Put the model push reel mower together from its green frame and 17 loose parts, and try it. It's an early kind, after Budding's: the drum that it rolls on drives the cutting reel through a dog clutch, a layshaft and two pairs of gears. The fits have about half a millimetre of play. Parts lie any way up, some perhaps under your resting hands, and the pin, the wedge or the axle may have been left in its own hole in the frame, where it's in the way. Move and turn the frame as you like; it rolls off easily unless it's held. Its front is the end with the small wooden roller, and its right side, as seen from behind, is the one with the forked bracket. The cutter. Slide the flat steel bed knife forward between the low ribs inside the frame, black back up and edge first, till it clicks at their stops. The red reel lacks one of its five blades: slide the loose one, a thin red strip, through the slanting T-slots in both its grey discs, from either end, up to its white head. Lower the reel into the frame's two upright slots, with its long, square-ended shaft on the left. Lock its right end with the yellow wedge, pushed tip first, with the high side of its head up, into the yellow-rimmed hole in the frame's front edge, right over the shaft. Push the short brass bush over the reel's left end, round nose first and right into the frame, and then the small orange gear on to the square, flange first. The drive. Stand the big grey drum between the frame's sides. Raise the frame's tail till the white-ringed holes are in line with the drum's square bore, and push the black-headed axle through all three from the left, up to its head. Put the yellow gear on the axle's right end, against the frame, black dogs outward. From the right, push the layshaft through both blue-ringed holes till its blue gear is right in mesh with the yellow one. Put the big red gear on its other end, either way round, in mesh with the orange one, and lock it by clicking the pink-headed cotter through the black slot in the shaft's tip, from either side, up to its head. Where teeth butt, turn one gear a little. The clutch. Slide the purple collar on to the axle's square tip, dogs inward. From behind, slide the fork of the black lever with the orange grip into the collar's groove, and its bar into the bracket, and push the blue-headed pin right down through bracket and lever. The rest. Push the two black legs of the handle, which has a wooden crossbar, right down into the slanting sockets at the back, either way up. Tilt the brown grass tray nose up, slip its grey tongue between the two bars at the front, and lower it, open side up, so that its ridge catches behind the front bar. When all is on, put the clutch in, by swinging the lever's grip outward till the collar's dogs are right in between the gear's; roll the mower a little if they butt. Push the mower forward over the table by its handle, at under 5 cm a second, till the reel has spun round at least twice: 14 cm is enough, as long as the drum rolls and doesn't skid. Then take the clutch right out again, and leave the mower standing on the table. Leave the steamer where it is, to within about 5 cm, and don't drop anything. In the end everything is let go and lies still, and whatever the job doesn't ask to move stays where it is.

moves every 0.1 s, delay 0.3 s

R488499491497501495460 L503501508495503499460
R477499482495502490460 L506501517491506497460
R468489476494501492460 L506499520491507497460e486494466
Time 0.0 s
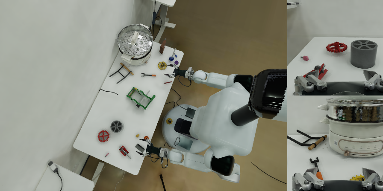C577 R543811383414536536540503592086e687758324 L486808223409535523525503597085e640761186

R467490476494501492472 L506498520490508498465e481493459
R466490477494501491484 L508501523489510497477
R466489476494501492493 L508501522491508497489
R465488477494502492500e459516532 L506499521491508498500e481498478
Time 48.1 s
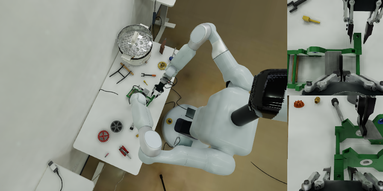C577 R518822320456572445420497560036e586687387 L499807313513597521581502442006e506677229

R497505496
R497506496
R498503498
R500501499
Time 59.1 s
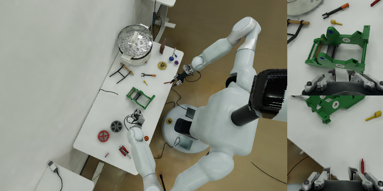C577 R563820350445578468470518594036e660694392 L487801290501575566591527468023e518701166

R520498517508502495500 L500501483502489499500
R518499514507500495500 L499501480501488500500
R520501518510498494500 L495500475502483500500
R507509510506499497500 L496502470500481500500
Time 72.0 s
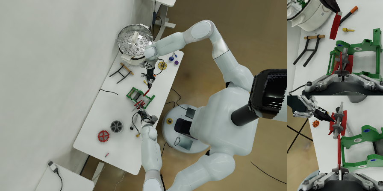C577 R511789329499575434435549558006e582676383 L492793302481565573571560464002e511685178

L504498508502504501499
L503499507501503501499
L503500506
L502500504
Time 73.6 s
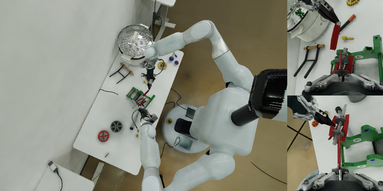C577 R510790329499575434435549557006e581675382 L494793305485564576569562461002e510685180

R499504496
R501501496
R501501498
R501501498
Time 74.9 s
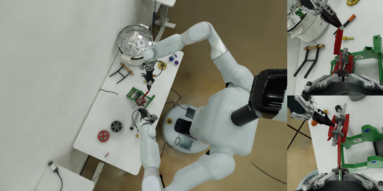C577 R509791326500576435435549557006e579676381 L494793305485564576569562461002e510686180

R498500501
R498501501
R499502500e495498496
Re495497496
hold
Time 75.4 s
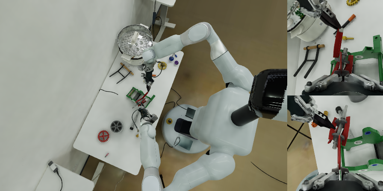C577 R508792326500576435435549558006e578676380 L494793305485564576569562461002e510686180

R499499501
R498498500
R499498500
R499498500
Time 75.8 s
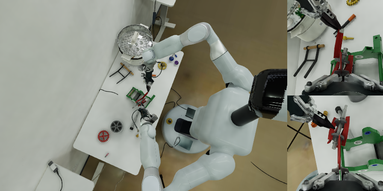C577 R508792325500576435435549558006e577676379 L494793305485564576569562461002e510686180

R500499500
R501500499
R501501499
R501501498
R500500499
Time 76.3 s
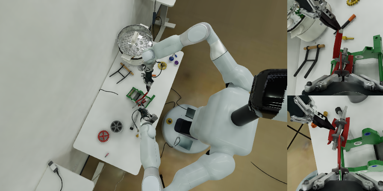C577 R508791325499576435435549558006e577675379 L494793305485564576569562461002e510686180

hold
R498500498
R497500497
R497500497
R498500499e496498496
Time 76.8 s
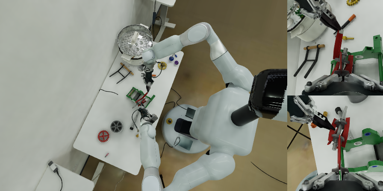C577 R508792325499576435435549558006e577675379 L494793305485564576569562461002e510686180

hold
hold
hold
hold
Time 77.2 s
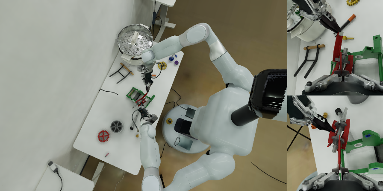C577 R507792324500576435435549558006e576675378 L494793305485564576569562461002e510686180

R496500496
R492500492
R491500489
R490500488
R490500488
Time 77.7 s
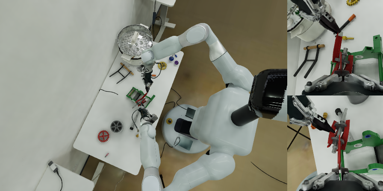C577 R506792323500576435435549558006e574675377 L494793305485564576569562461002e510686180

R491500489
R494501493
R495501495
R495500495
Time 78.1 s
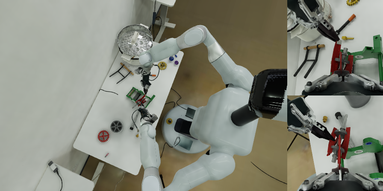C577 R502792319500576435435549558006e572676375 L494793305485564576569562461002e510686180

R495500494
R495500493
R495500493e492500492
R495500494e492499491
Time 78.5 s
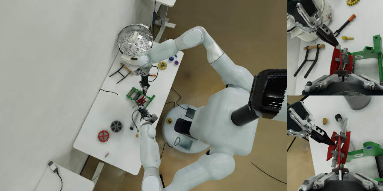C577 R500792316500576435435549558006e569676373 L493793305485564576569562461002e510686180

R497501497
hold
hold
hold
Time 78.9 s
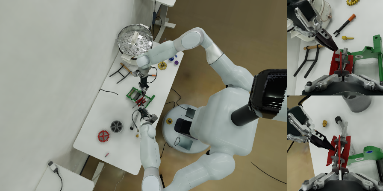C577 R499792315500576435435549558006e568676371 L494793305485564576569562461002e510686180

R498500498
R497500496
R496500495
R496500494
R497500496
R499500497
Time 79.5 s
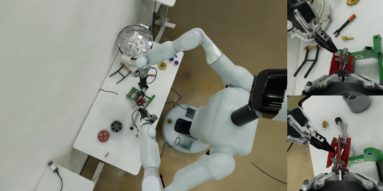C577 R498792313500576435435549558006e567676370 L494793305485564576569562461002e510686180

R499500498
R499500498
R499500498
R499500498
R499499498
R499499498
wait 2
R500499499500500500514
R500499499500500500513
R500500499500499500510
R502501501 L499501499
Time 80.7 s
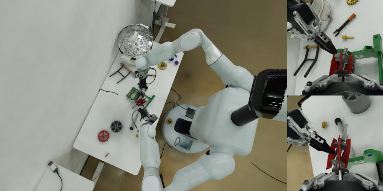C577 R497792313499576435435549558012e566677370 L494793305485564576569562461002e510686180

R502501502 L498501499
R501501502 L498501499
R501501502 L498501499
R501497506 L498501499
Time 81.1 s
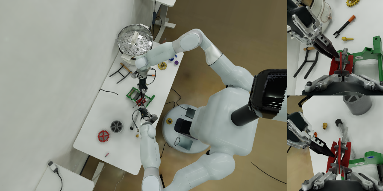C577 R497791312500576435434549557018e566676370 L494793306486564576569562461002e510686180

R501493510 L499501499
R500484516
R498479522
R497476524
R497477523
R497486515
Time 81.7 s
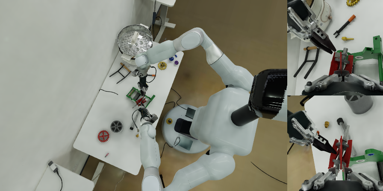C577 R498785318501576435434550556018e568673371 L494793306485564576569562461002e510686180

R497495507
R500499503
R500499502
R500499502
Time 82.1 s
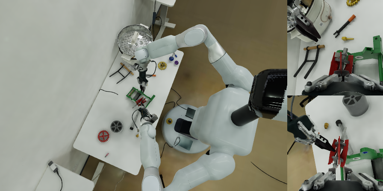C577 R497781322500576435434549557018e570671372 L494793306485564576569562461002e510686180

hold
hold
hold
hold
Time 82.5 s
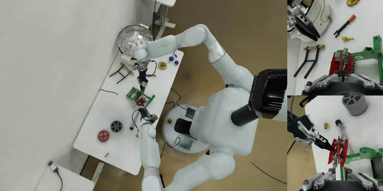C577 R497780322500576435434549557018e571670372 L494793306485564576569562461002e509685183

R502493510 L493503511495497497499
R505487520 L486505522490494494499
R504483527 L483501533489494494499
R503482527 L480501532488493494499
R501489516 L480502531488492495499
R498497506 L480501529490492496499e494502542
L487500520494495498499e497503527
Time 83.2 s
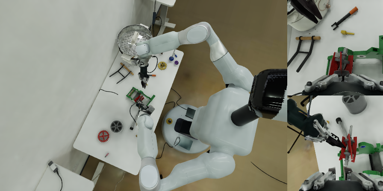C577 R500775331501576435434550557018e574668374 L489797314486578561579546459002e506684196

L490504515495496498499
L493509512493495497499
L493507514494495498499
L494505511496497498499
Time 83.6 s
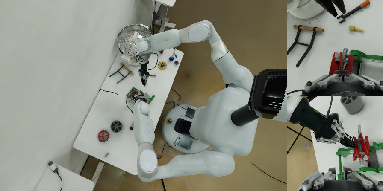C577 R500774333500576435435549557018e575667375 L483798322485585550584537462002e504684210

L496506506e501496517
Re498495496 L497506502e501495512
Re497495495 L498506500499499500499
L498506502
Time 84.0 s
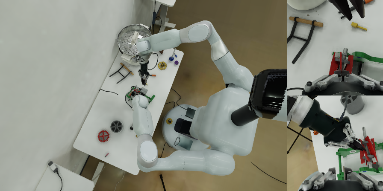C577 R500774333500576435434549557018e575667374 L481801327486589544588532464002e504685219

L499507503
L500507502
L501503502
L501501502e501497505
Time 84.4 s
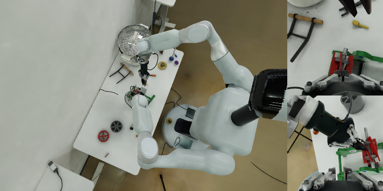C577 R500774333500576435434549557018e574667374 L480804326485589542588531464002e504684222

Le501496505
hold
L499498501
L500498502
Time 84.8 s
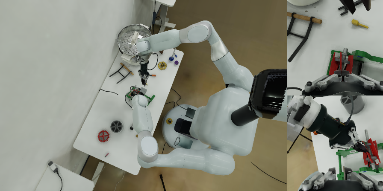C577 R500774333500576435434549557018e574666373 L481806327485589542588531464002e504685223

L500498501
hold
hold
hold
hold
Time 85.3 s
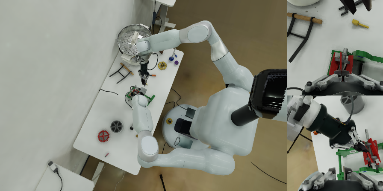C577 R500774333500576435434549557018e574666373 L480805327485589543588532464002e504685223

L501510500
L501519500
L501517498
L500514498499500500499
L499514500
L501516499
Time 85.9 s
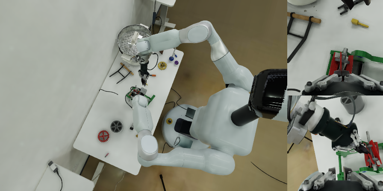C577 R500774333500576435434549557018e574666373 L481810327486589543588531464002e504687224

L500511499
L500508500
L500508500
L500507500
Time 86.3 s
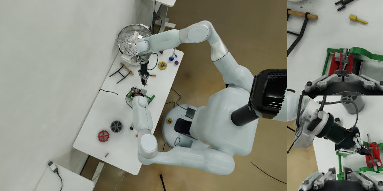C577 R500774333500576435434549557018e574666373 L481815327485589542588532464002e504690226

L500506499
L500506500
L500508500
L500509500
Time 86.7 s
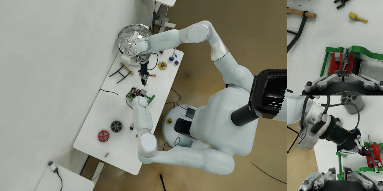C577 R500774333500576435434549557018e574666373 L481817327485589542588532464002e504692226

L500507499
L500503499e500507497
Le500505497
hold
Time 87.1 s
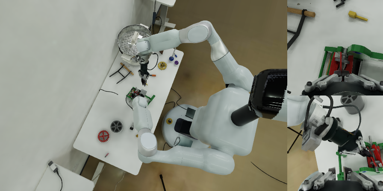C577 R500774333500576435434549557018e574666373 L481819327485589542588532464002e504693226

hold
hold
hold
L500505499
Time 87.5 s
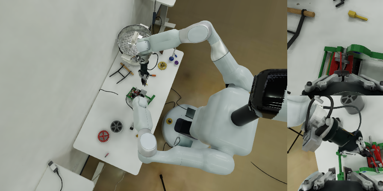C577 R500774333500576435434549557018e574666373 L481819327485589542588532464002e504695226

L500508499
L500506500
L500506500500500499499
L500507500
L500506500
L500505500501500499499
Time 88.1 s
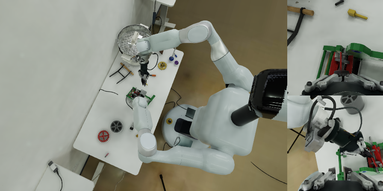C577 R500774333500576435434549557018e574666373 L480822327486589542588531464002e504696226

L500504501503500498499e499511491
L499503500e499509492
L500502500
hold
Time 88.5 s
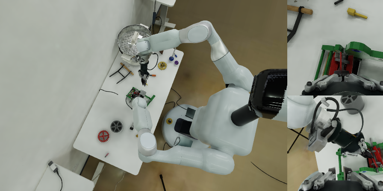C577 R500774333500576435434549557018e574666373 L480823327487589544589530465002e504698226

hold
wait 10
R500500500500501500515 L501501499500500500514
R500500500500501500515 L501501499500500500508
R501500501500500500511 L500500500500501500505
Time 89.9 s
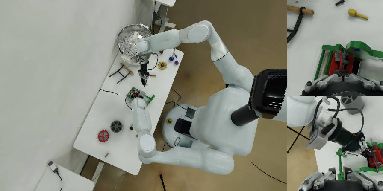C577 R500774333500576435434549557018e574666373 L480823327487588545589530466002e504699224

L499497502
L499497501
L499498501
hold
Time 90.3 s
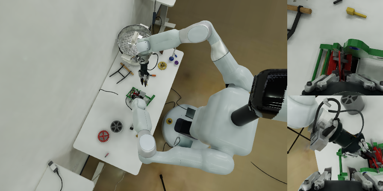C577 R500774332500576435434549557033e574666373 L481824326488589544589530465010e504700224

R501506504504495505500 L500494498
R501512508508490510500 L501489495
R502513508509489510500 L502482490
R502514508509488510500 L503477488
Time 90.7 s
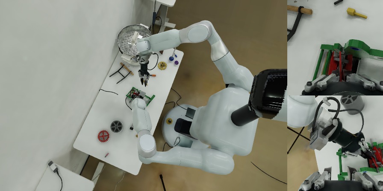C577 R500775334499578437431545557033e575666373 L481823327488589545589530465010e503698223

R502514508510487510500 L502484493
R503514507510487509500 L502494498
R502513506509487509500e502496500 L502500499
R502514507510487508500e502497500
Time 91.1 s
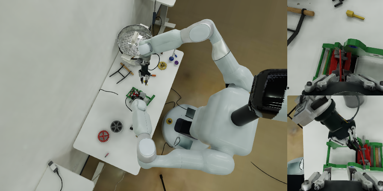C577 R500781338496586449416525549033e575663373 L481816323487588545589530465010e503694220

R502513506509486508500
R501512505509485508500
R502514506510486507500
R503514506510486506500
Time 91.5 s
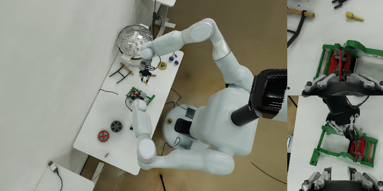C577 R500788343493592462405506531033e576661372 L482816323488589545589530465010e503693219

R503514506511485505500
R503514507511485505500
R503514505510485505500e494498493
R503515507511485504500e494500494
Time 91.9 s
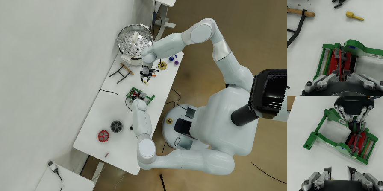C577 R501793347491596474401494513033e575659370 L481816323488589545589530465010e503693219

R503515506511485503500
R503516505511485502500
R504517506511484502500
R504517506511484501500
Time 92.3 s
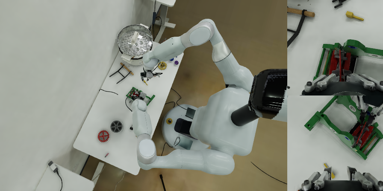C577 R501800352488599490402486487033e571658366 L481816323488589545589530465010e503693219

R505517506511485500500e491507495
R503516506511485500500e492510497
R502516503510485500500
R502516504511485500500
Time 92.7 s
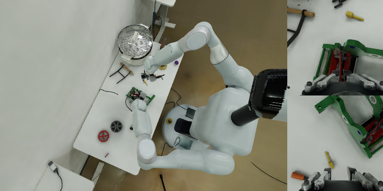C577 R501805356486599503407488465033e567659362 L481816323488589545589530465010e503693219

R503517504512485498500
R503517504511486498500e491515498 Le500496504
R501511501507491499500e499516508 Le500496504
R502511498
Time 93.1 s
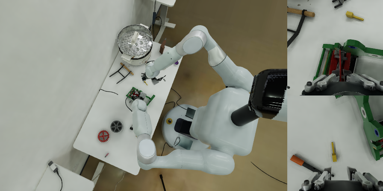C577 R502811359485598516417496445033e564662360 L481816323488589545589530465010e503693219

R500509499
R499509501
R498508501500499500500e504513512
R499508501e505515514
